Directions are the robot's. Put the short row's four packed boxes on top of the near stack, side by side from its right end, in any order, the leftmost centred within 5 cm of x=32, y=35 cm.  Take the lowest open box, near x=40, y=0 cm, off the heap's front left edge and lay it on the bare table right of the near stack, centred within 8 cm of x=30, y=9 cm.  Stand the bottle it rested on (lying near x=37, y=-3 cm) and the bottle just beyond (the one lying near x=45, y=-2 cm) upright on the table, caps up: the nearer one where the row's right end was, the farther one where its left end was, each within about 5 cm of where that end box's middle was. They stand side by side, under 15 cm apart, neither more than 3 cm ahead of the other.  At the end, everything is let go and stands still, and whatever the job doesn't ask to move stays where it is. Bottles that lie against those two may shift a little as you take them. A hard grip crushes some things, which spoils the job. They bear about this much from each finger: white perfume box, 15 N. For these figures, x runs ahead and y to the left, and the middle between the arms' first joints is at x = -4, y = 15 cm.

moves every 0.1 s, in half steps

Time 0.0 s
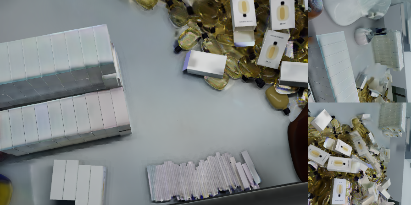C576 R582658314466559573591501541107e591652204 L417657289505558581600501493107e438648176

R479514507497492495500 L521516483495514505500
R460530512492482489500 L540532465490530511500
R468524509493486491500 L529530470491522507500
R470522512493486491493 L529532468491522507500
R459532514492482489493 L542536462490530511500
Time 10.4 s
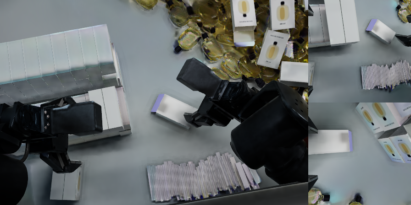C576 R525707303462590524549498587067e593653232 L462684276534594504507501400101e403630204

R543492535500506498500 L466516428498508500500
R527496522 L479512452
R529498525500504498500 L479518452496504501500
R534496529500506498500 L474522444498508500500
R543492537503508496500e505498507 L466528432498508502500
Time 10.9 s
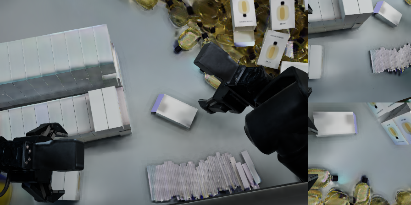C576 R534706310465590526553496585065e596651235 L456687263535594502501502400103e396620192

R525496522e498500500 L479520454
R523502522500504498495 L488540470496504501500
R528506528498504498495 L491560480
R535504536500506498495 L487570476
R524502526 L494546483
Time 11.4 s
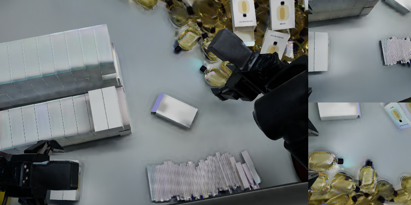C576 R541706317468591527556495583059e596651237 L452698257534594500499501400103e395617188

R508514513500504498500 L499538492
R499522510 L500538500
R493522509500504500500 L500536500
R495516509e477508494 L500530500
R495512507 L502524500
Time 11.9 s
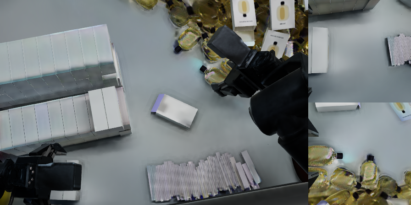C576 R541710320470591528558494581059e593652237 L452706257534594500499500400103e397621188

R496514501 L502520500
R498512502500502498500 L502516500
R498510502 L500514500
R496508501 L500514500
R498508502 L500514500
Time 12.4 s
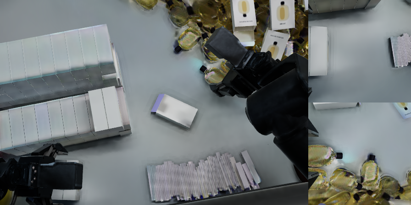C576 R541712320471591529559494580059e592652237 L452709258534594500499500400103e398623188

R497506504 L502512498
R498506502 L502512498
R498504502 L502508498
L502504498
hold
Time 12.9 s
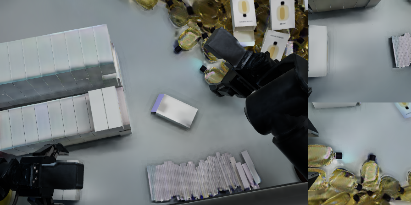C576 R541713320471591529559494581059e591652237 L452711258534594500499500400103e399624188

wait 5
R493528507 L500512500
R488556512500498498500 L500522500
R488544500498498500500 L500526500
R489520494496500501500 L500526500
R489512494495500503500 L500524500
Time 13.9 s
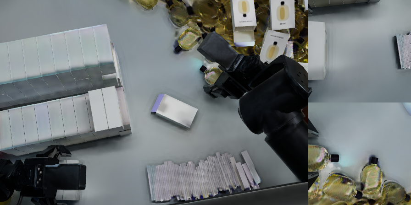C576 R538721321470591528558495581059e588653237 L452716257534594500499500400103e401626188

R489512494 L500522500
R492510497495500503500 L500522502
R496510499e508496513 L500522500
R500504502498500502495e510496512 L500512500500500500495
R506500503500500498495 L500504500500500500495
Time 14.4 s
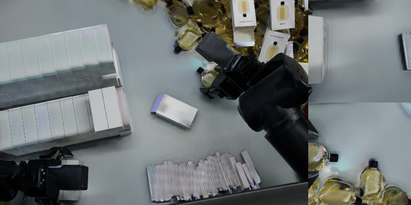C576 R536723321468591525559498581056e588653239 L452721257534594500499500400101e403628189

R504500501500500498491 L498500502500500500491
R502500498500500500491 L500500500500500500491
R502500498500500500491 L500500500500500500491
R502502498500500500491 L500500500500500500491
R502500500500500500491 L500500500500500500491
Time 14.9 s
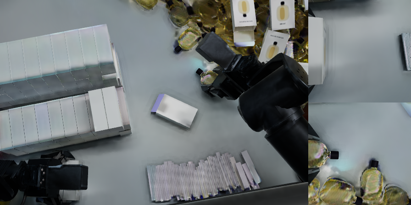C576 R536723321468591525559498581045e588653239 L452721258534594500499500400089e403628189

R502500500500500500491 L500500500500500500491
R502500500500500500495 L500500500500500500495
R500500500500500500495 L500500500500500500495
R495476493503500507495 L502476500500500500495
R492454489508500513506 L504452499500500500506
